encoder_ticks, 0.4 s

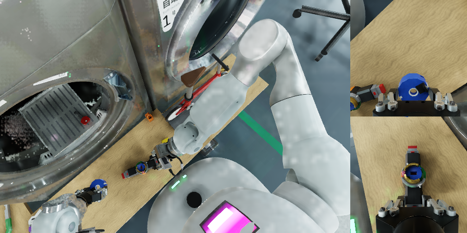R joints 29 59 -103 117 88 -18 18, 329 36 260, 16 47 -87, 95 -31 0, 36. L joints -53 -22 113 -119 83 -43 13, 389 254 321, 22 -17 -96, 60 80 0, 61. Camera 203 13 1180, 23 -20 -95, -66 -75 0
2382,2714,875,3385,3050,1841,2256,36,1446,1802,3336,692,2988,1556,2197,61

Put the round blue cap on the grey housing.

2382,2714,875,3385,3050,1841,2256,20,1457,1681,3328,619,2745,1679,2419,46
